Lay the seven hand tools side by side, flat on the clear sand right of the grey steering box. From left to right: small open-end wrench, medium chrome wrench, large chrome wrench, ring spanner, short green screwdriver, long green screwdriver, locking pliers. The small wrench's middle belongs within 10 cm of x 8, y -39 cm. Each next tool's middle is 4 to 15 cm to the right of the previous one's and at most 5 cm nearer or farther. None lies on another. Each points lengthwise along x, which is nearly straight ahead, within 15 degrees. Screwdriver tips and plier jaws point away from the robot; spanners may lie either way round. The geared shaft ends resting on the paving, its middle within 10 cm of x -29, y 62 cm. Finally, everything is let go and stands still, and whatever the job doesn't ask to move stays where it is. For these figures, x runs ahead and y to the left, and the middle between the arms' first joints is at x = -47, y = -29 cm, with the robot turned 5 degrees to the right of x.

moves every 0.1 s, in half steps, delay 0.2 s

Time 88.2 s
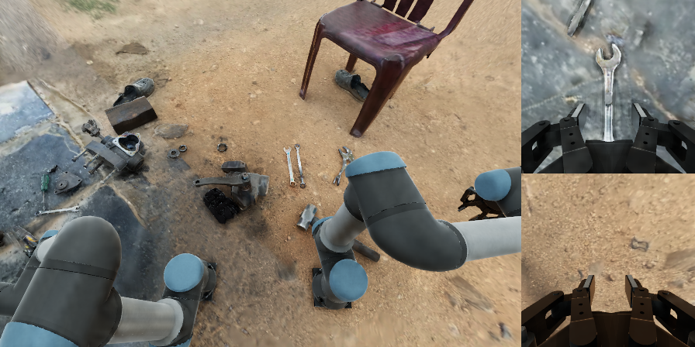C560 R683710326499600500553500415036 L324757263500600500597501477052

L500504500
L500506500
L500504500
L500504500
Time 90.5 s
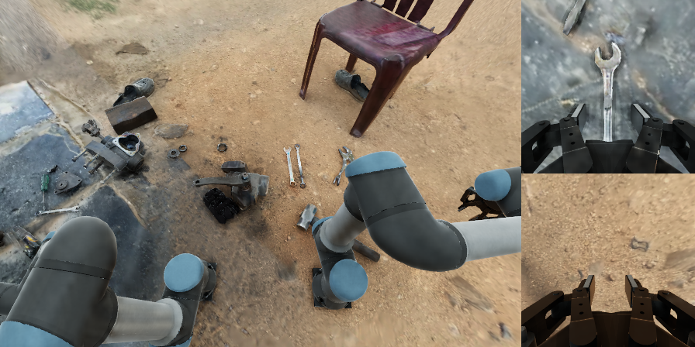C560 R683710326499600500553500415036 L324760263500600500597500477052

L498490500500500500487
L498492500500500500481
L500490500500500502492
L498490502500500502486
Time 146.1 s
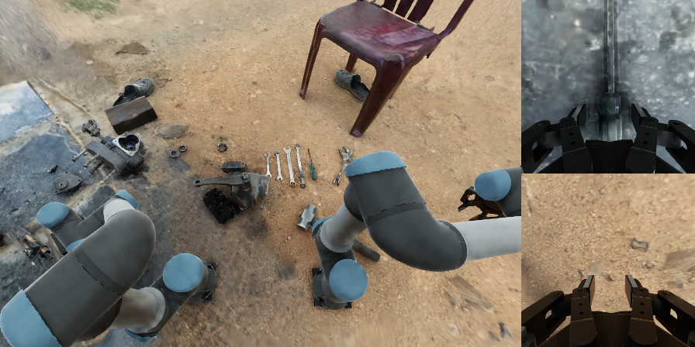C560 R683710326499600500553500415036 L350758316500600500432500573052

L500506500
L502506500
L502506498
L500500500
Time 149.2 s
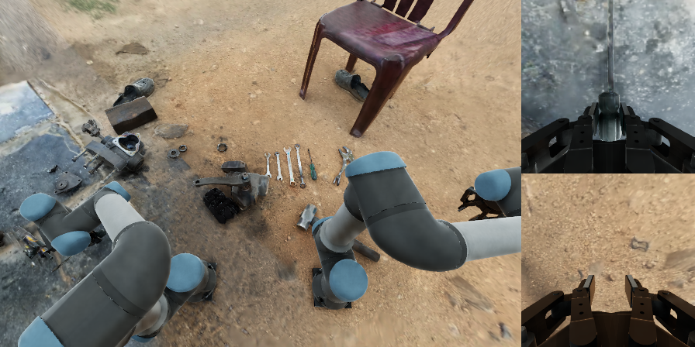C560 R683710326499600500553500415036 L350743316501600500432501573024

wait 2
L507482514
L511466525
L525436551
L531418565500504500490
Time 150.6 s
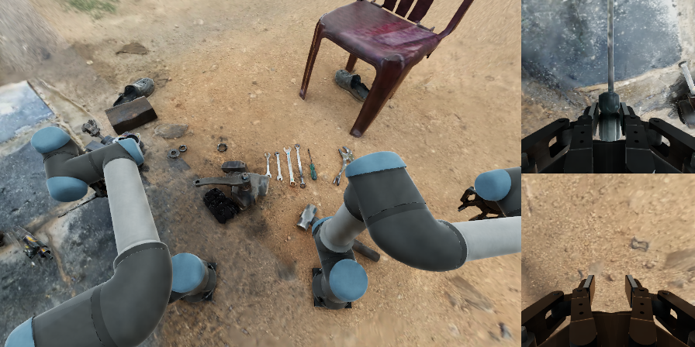C560 R683710326499600500553500415036 L369709351500600500450500587024

L602472627498540500490
L606478625500542500490
L614488621500544500490
L618492618500544500490
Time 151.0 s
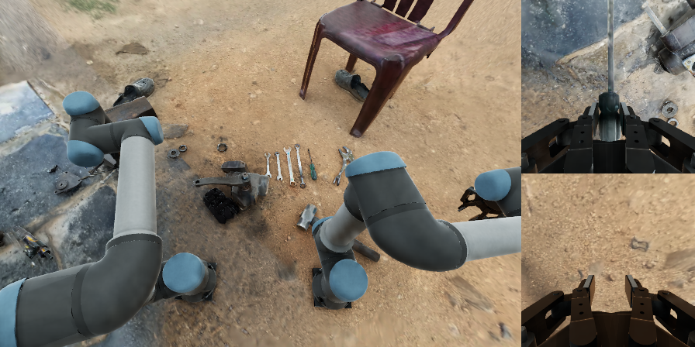C560 R683710326499600500553500415036 L386701373500600500472500596024

L624500612498546500490
L627500608498546500490
L635502597500548500490
L639502591500548500490
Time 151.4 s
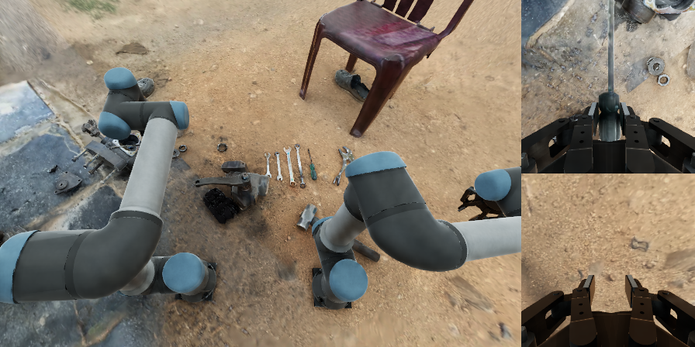C560 R683710326499600500553500415036 L408700394500600500499500600024

L646504583500550500490
L648504577498548500490
L653504564498548500490
L657504558500548500490
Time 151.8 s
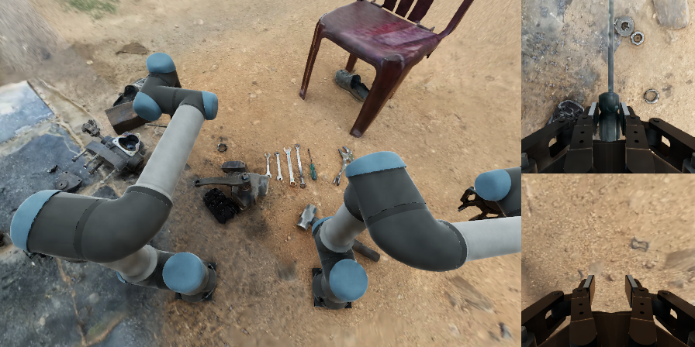C560 R683710326499600500553500415036 L433699410500600500529500596024

L662504546500550500490
L662504540500550500490
L666504528498548500490
L665506520500548500490
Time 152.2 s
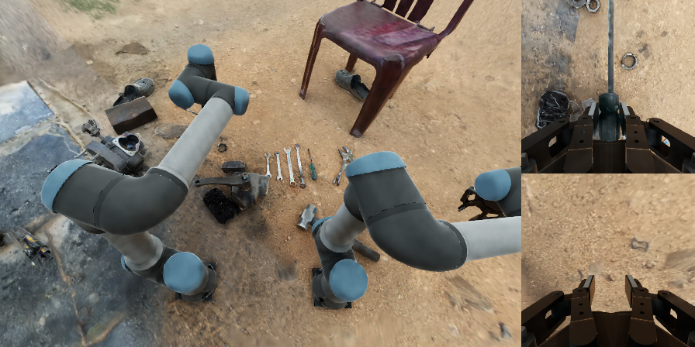C560 R683710326499600500553500415036 L461699420500600500556500583024

L667512508500546500490
L666518502500546502490
L666526494498544502490
L666532488498544502490
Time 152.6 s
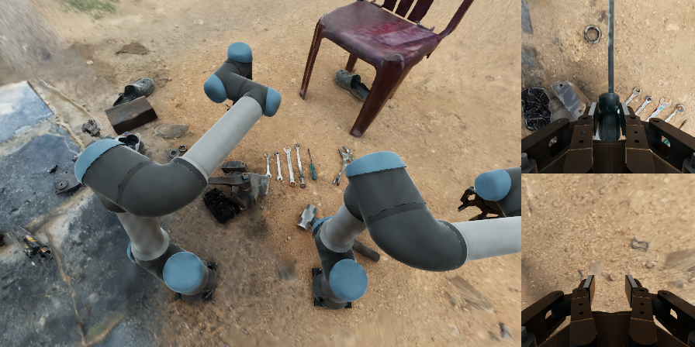C560 R683710326499600500553500415036 L490700423500600500578499562024

L661542478500542500490
L659546472500540500490
L655556466500538500490
L654560464498536500490
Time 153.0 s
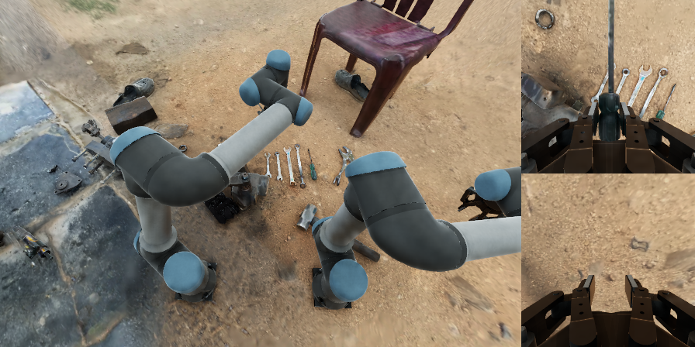C560 R683710326499600500553500415036 L519705421500600500592500539024

L648572459500534500490
L646576457500532500490
L636588451500528502490
L632594451500526502490
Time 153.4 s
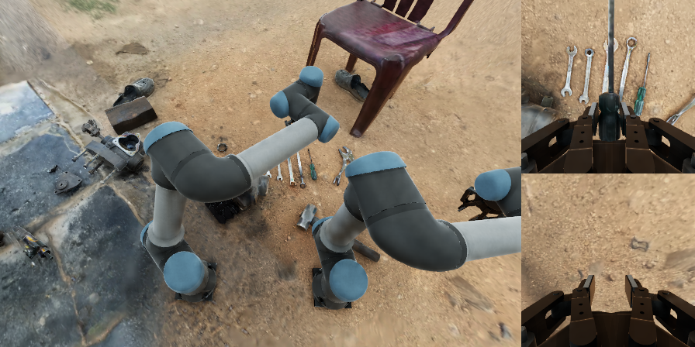C560 R683710326499600500553500415036 L546716414500600500598500518024

L620610452500518500490
L614618454500512500490
L594630459
L580632462
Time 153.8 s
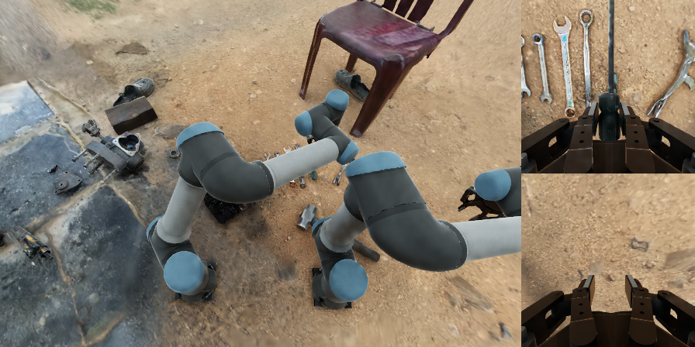C560 R683710326499600500553500415036 L569733406500600500600500504024

L553626473
L535614480
L515590489
L510574492
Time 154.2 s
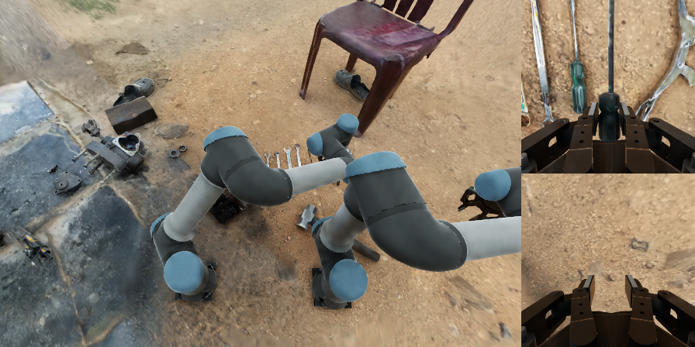C560 R683710326499600500553500415036 L582754400500600500600500503024

L502550496
L500540496
L500528496
L500526496
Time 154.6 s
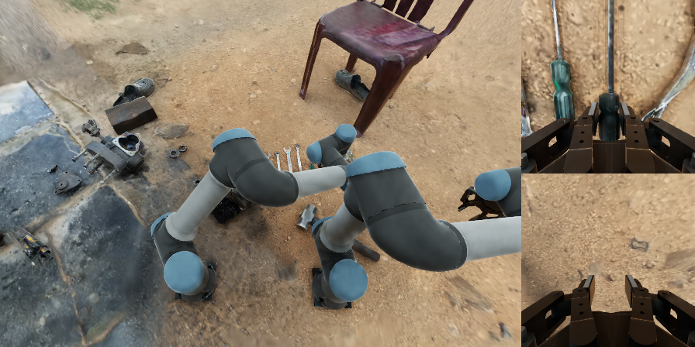C560 R683710326499600500553500415036 L584765399500600500600500503024

L498518496
L498514496
L498510496
L500508498
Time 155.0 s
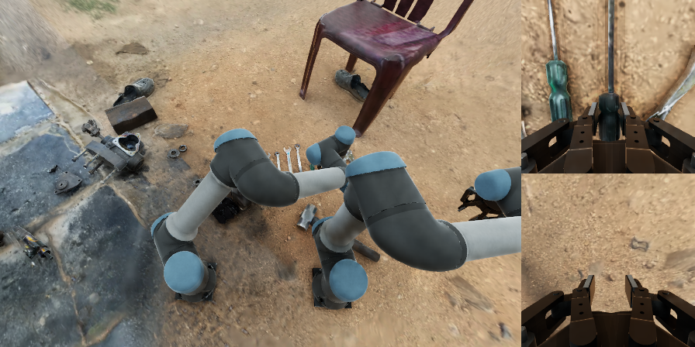C560 R683710326499600500553500415036 L584767399500600500600500503024

L500508498
L500506498
L500504498
hold
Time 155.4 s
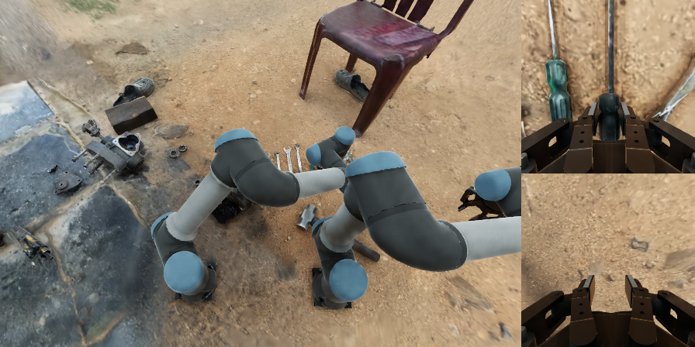C560 R683710326499600500553500415036 L584768399500600500600500503024

L500502500500500500521
L500500500500500500521
L500498500500500500521
L500494500500500500514
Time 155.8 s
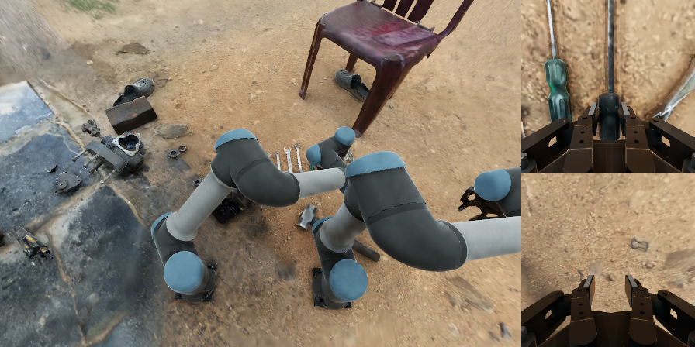C560 R683710326499600500553500415036 L584768399500600500600500503028

L500476500
L500456500
L500418500
L500392502
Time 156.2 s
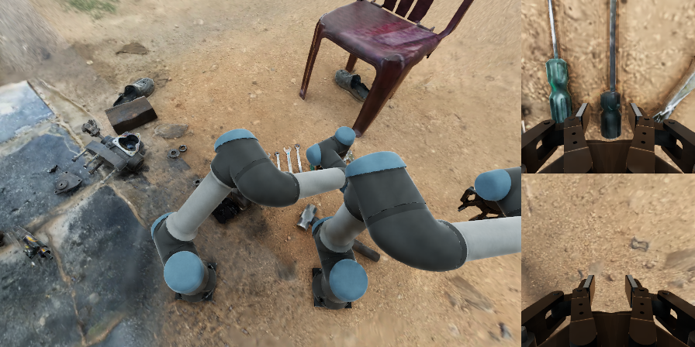C560 R683710326499600500553500415036 L584767399499600500600501503045

L490360506
L481348511
L463352518
L455366524
